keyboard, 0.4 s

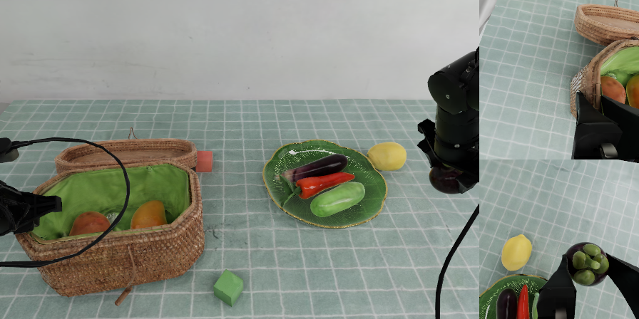R 375 398 402, 41 90 16, 34 1 -94, 59. L -315 401 300, -12 86 49, 97 0 24, 17. Camera 517, 1 68 74, 100 -1 0

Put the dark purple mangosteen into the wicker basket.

R> x10 L> d5 f3 s10 x13
